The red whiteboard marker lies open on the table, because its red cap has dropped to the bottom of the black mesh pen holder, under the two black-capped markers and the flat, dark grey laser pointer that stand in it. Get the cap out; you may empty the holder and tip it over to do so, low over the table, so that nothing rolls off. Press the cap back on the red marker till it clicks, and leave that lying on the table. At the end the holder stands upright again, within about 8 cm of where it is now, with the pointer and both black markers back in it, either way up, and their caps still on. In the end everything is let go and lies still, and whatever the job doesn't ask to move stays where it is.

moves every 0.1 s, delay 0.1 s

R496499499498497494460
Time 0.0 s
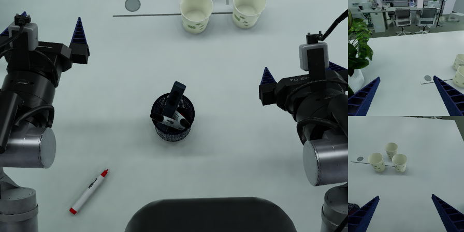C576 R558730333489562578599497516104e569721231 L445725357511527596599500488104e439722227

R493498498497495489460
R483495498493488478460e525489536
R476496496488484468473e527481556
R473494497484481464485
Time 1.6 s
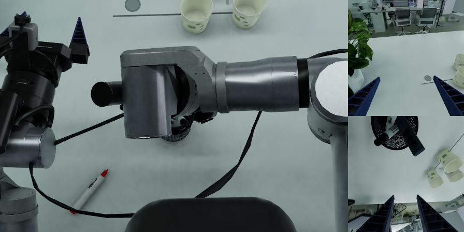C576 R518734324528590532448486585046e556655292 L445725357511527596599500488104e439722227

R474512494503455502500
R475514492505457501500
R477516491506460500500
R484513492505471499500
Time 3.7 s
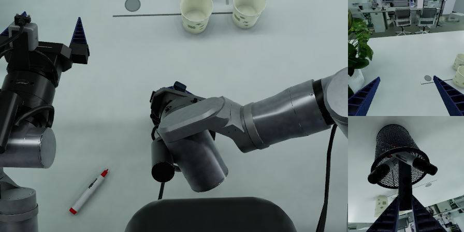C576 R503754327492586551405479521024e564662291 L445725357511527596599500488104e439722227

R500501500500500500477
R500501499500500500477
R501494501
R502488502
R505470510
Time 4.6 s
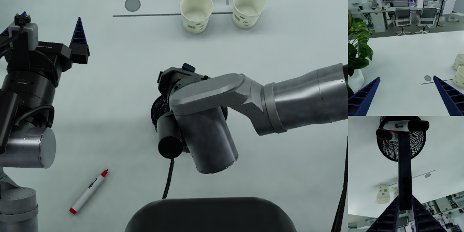C576 R509735334493587550404480521024e572648290 L445725357511527596599500488104e439722227

R518459516500509506490e516465491
R523477503500520512490
R527492493500531518490
R526505485498534520490
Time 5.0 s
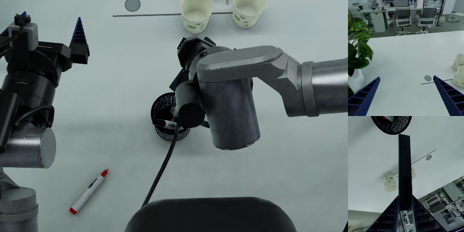C576 R519725337493586551420464549024e581640287 L445725357511527596599500488104e439722227

R526508486498536520490
R523513487498536521490
R520516488498536521490e520526493
R518520489498537521490e517531493
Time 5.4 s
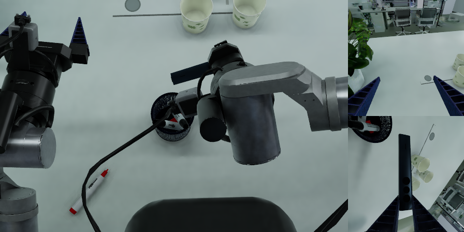C576 R529730332495585552472449581024e589647285 L445725357511527596599500488104e439722227

R515522491499537522490
R512526493499536522490
R511529494499536521490
R507532496499537521490
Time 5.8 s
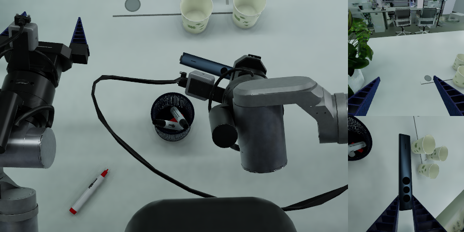C576 R534740329496585553536452580024e593660282 L445725357511527596599500488104e439722227

R505535497499537522490
R502539499499536522490e503545485
R500542500499536522490e499548483
R497546501499537522490
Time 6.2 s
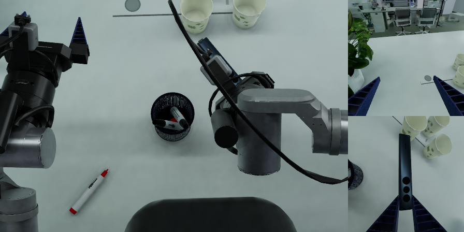C576 R535756328497584554585474546024e594676277 L445725357511527596599500488104e439722227

R495547504500537522490
R495544503500528517490
R497540502499520512490
R499531502500511506490
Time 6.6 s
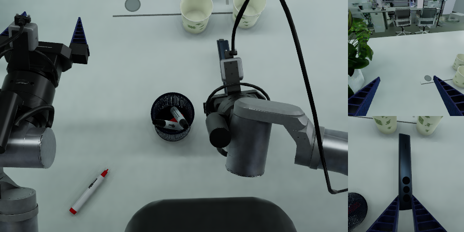C576 R532775329498584554600499506024e590691271 L445725357511527596599500488104e439722227

R501524501500504501490e492517490
R501516500
R501510501
R501503503501500500521
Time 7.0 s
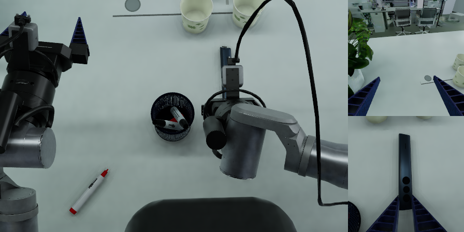C576 R533782330499584554600500502024e587697268 L445725357511527596599500488104e439722227

R500500501500500500521
R500499500500500501518
hold
hold
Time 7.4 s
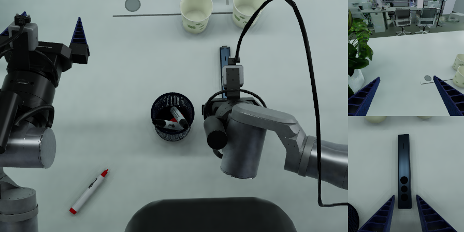C576 R533782329499584554600500502044e588697268 L445725357511527596599500488104e439722227

hold
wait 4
R500492499
R499483498
R494465494496498498500
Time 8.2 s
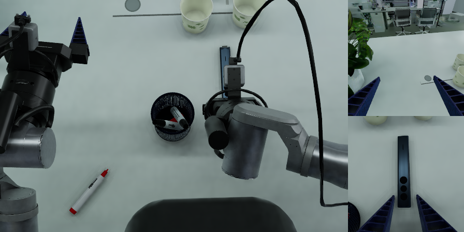C576 R533779329499584554600500502044e588694269 L445725357511527596599500488104e439722227

R490451491493497497500
R480442492488494497490
R476443488483492495490
R469445488479490495494e462473533
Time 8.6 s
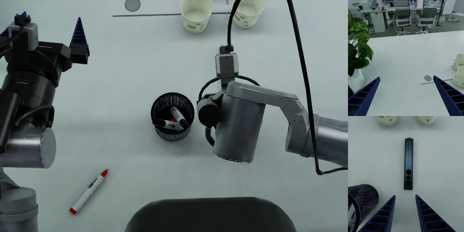C576 R527758323501593537599495511036e583685278 L445725357511527596599500488104e439722227

R466452484474489494500e450471532
R462468482470488495500
R460481481468487496500
R472496485475492497500
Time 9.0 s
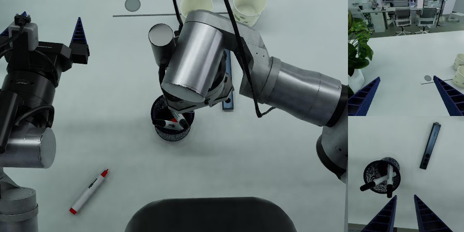C576 R511745313505600494594497534035e563675288 L445725357511527596599500488104e439722227

R483502492484496498500e457483503
R494503496492499499500e480488502
R500501502
R501501500
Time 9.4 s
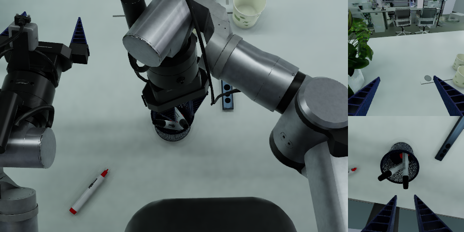C576 R506745311507598480593501537035e548671289 L445725357511527596599500488104e439722227

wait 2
R501504499
R501508498
R501517496
R501523495500499499500e499503499
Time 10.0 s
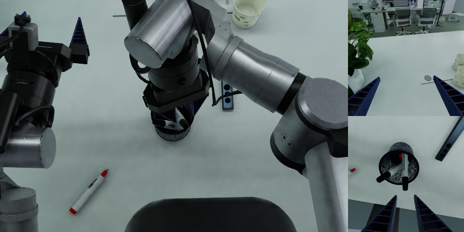C576 R507749311507598481593501537035e549672289 L445725357511527596599500488104e439722227

R501523494e498501499
R504519498
R502513498
R501509497
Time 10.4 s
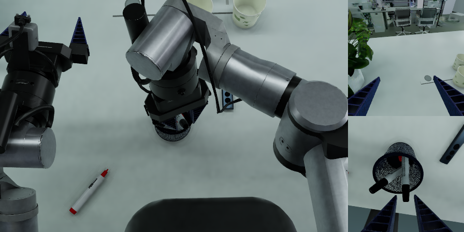C576 R507757309508598480593500537035e548673288 L445725357511527596599500488104e439722227

R501504499500500500465
R501502499500500500465
R500501500500500500479e500494502
R500500500500500500486e499494502
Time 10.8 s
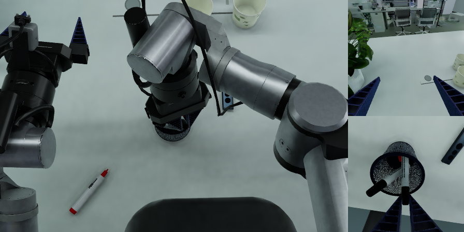C576 R507758308507598480593501537016e548674288 L445725357511527596599500488104e439722227

R502500502501500499486
R501500501500500499486
hold
hold
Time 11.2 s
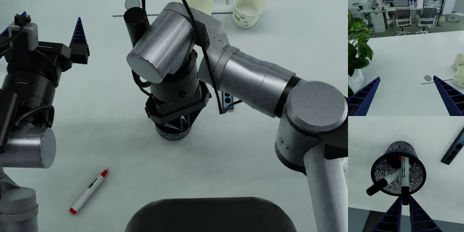C576 R507758309508598480593500537016e548673288 L445725357511527596599500488104e439722227

hold
hold
hold
R501494499
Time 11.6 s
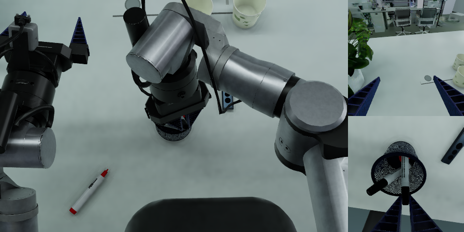C576 R507758308508598480593500537016e549672289 L445725357511527596599500488104e439722227

R501488497
R504473491
R505461485
R507454480
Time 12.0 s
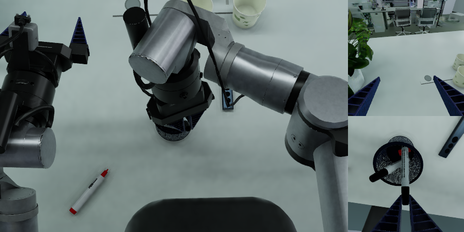C576 R509748305508598480593499536016e555668290 L445725357511527596599500488104e439722227

R508453475e528469505
R512457481504499501490e531465503
R517463490509500500490
R525484508518504501490
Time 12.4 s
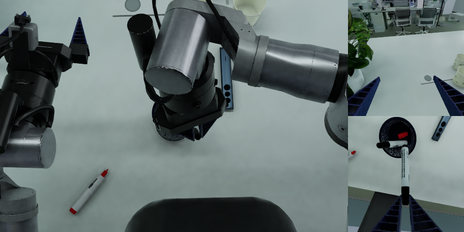C576 R515731297508599485594498535016e568658291 L445725357511527596599500488104e439722227

R531501526527507502490
R535520531529508503490
R533532530528507504490
R531542525524507504490
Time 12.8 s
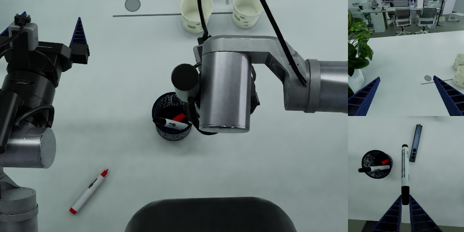C576 R527736313503596528598491519016e585656286 L445725357511527596599500488104e439722227

R528546523522506504490
R526550520520505504490
R525552518518505505490
R524555515516505505490
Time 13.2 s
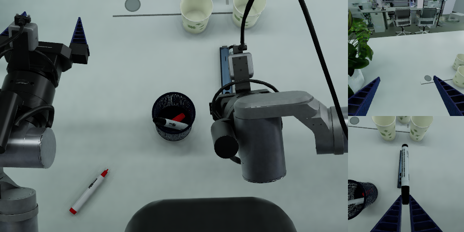C576 R537754325499581558599495509016e595668279 L445725357511527596599500488104e439722227

R524556515515505504490
R518550510510504503490
R514543506506503502490e500535479
R507531504504501501490e497527484
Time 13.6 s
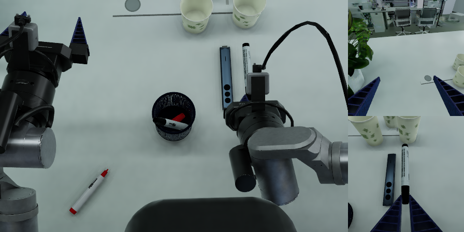C576 R543774331497570572600500504016e597683272 L445725357511527596599500488104e439722227

R505526499
R501515501
R502511499
R501505499500500500520
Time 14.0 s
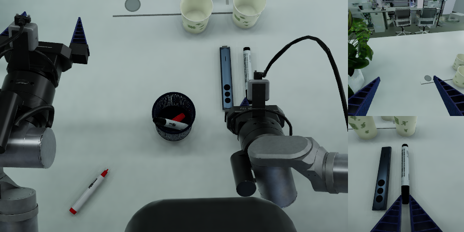C576 R545781331498569572600500503016e596689268 L445725357511527596599500488104e439722227

R500502499500500500520
R500500500500500500516
hold
hold
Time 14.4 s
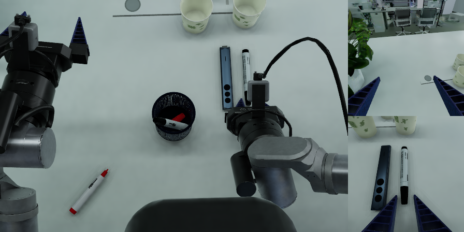C576 R545782331498569572600500503034e596689268 L445725357511527596599500488104e439722227

hold
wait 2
R500493498
R500485496
R492469494496505505500
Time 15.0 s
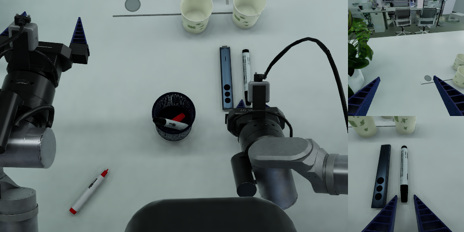C576 R545779329498570572600500503034e597687269 L445725357511527596599500488104e439722227

R483458492493508511500
R467453493488514518500
R461458490482519522500
R455459493481522523500e491493511
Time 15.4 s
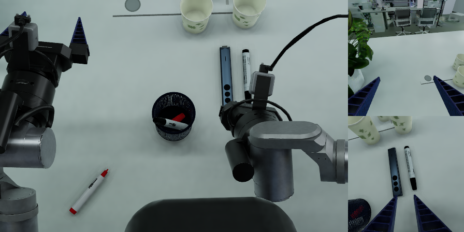C576 R534764323494583556596521479034e598681272 L445725357511527596599500488104e439722227

R458464493480524521500e487501510
R457470492479526519500
R460474493478527517500
R459478493477528514500
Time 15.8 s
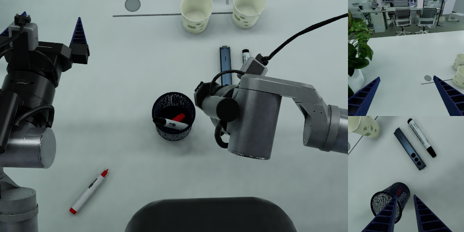C576 R516752317485595529571531437034e590680278 L445725357511527596599500488104e439722227

R460481492476528511500
R460485491477527509500
R463490492477527506500e462510509
R474494495483519503500e470508505
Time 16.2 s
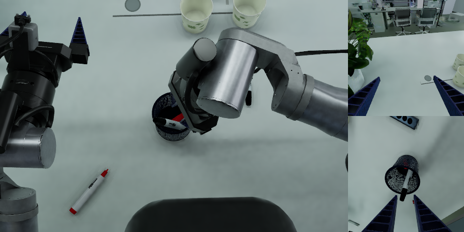C576 R500747312479598501536509407034e578682282 L445725357511527596599500488104e439722227

R483496497489512502500
R493498500495506501500
R498499500
R500499501
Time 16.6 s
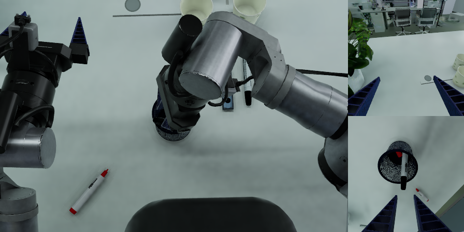C576 R496746311477597494526500403034e571684283 L445725357511527596599500488104e439722227

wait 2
R499503501500502500500
R498507501500505499500
R496516501500507499500
R495523500500508499500
